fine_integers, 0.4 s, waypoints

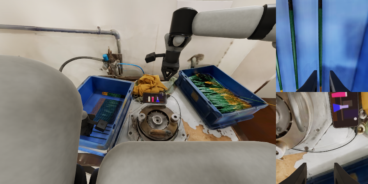R 465 -79 251, 0 0 -100, 97 -24 0, 28. L 275 307 43, -15 2 -99, -97 16 15, 13. Base. Camera 62 61 561, 70 0 -72, 0 -100 0
46502,-7945,25078,24681,19407,45,2782,27511,30700,4256,19604,-23136,-1680,1251,0,0,0

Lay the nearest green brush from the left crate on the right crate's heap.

46493,-7920,25092,24678,19415,49,2709,27699,30602,3233,19576,-23269,-1586,1396,0,0,1
